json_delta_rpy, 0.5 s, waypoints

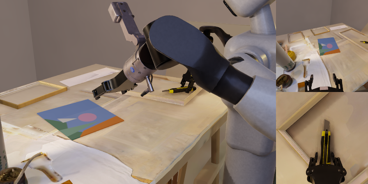R 415 -333 22, 20 28 -94, 82 -58 0, 48. L 257 433 256, 76 -29 -59, -37 -93 -1, 71. Camera -213 993 512, 54 -78 -33, -82 -57 0

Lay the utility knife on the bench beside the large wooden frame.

{"right": {"position": {"x": 0.8, "y": -0.2, "z": -1.3}, "rotation": {"roll": -0.3, "pitch": 0.3, "yaw": -0.2}, "grip": 0.00}}
